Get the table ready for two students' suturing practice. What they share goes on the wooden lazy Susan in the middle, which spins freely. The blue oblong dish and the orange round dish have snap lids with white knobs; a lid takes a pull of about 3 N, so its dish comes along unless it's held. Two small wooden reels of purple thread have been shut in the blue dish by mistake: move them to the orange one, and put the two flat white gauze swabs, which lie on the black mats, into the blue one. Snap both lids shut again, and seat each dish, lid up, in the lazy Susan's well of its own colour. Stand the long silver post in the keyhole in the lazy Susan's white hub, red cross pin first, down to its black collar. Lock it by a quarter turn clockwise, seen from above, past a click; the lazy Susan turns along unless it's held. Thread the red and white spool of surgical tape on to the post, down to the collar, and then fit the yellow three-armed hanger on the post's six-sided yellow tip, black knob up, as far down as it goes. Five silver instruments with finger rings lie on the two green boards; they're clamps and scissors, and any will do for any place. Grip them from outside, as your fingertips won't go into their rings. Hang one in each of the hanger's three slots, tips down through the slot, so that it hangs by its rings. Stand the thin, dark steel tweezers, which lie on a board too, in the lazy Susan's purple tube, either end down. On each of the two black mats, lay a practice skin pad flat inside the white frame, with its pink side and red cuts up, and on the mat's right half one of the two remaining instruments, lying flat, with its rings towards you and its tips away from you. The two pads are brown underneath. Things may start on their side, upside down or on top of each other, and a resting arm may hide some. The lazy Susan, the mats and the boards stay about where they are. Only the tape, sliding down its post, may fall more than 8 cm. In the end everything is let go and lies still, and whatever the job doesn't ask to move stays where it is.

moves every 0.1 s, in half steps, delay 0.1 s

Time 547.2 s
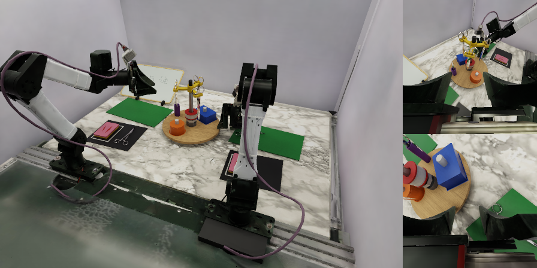C535 R528656481451556567587534535066 L456607485597508524524491403087

R514404533496542517500 L500496504
R515400537498542516500
R516398539497542514500
R516398539497544514500
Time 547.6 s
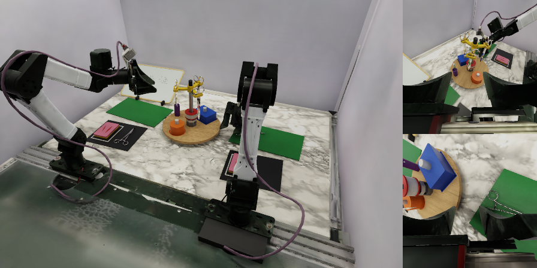C535 R531657478463566565590543508066 L456607486597507524525491404087

R517398541497544514500
R516404539497544514500
R518412538497544514500
R518416538497544514500
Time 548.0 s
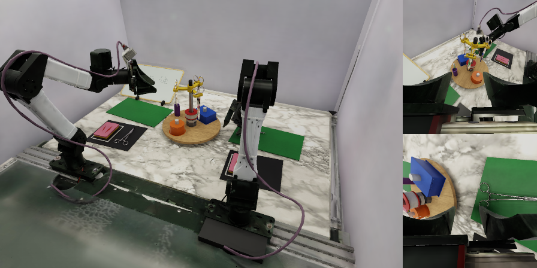C535 R535656477473575560587546480066 L456607486597507524525491404087

R518420538495546515500
R518422538494546516500
R520426537494548516500
R521436535490548517500
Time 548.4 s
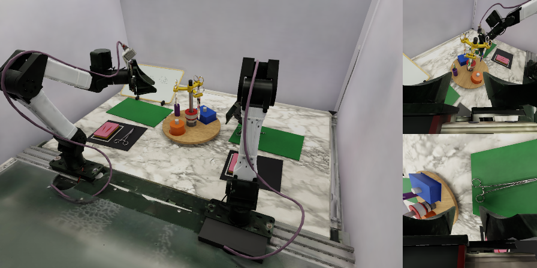C535 R537653476482583553577546456066 L456607486597507524525491404087

R519446531487548516500
R519450529487548516500
R516450528487548516500
R516448528487548516500
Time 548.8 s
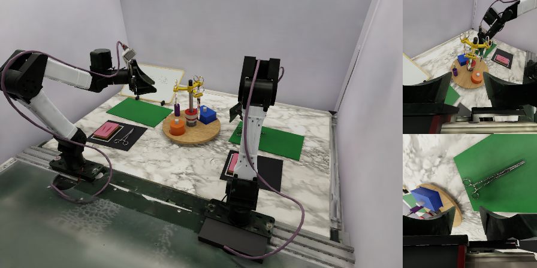C535 R541652475487590542562540433066 L456607486597507524525491404087

R519448531487548516500
R519450531486548514500
R518454527486550514500
R514456524484550513500
